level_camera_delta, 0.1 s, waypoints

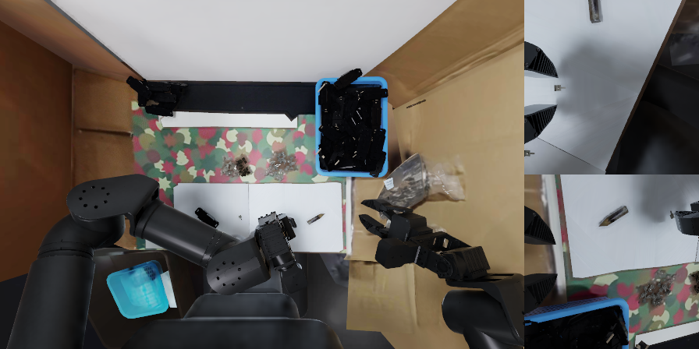R 262 699 -111, -41 88 26, 7 -26 96, 31. L 23 756 -152, 0 100 -1, -92 -1 -39, 29. Camera 801, -1 100 -3, 100 1 0

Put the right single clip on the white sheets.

R500500499500500500501 L479457536502501499501
